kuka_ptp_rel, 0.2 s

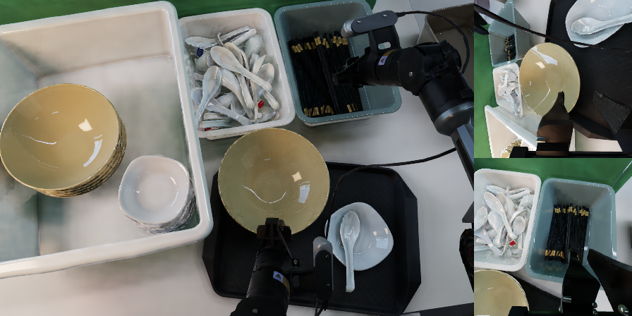R joints 0 111 -96 5 47 -10, 509 -266 170, 53 9 -84, 17 -98 1, 27. L joints -74 98 -67 42 44 -2, 208 -71 126, 55 -29 -79, -81 4 -58, 52. Camera 132 18 793, 34 -5 -94, -13 -99 0

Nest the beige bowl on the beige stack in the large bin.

R: GRIP(27.8)
L: PTP_REL {A1 1.11, A2 1.68, A3 1.44, A4 2.90, A5 -2.92, A6 -2.66}
L: GRIP(55.6)
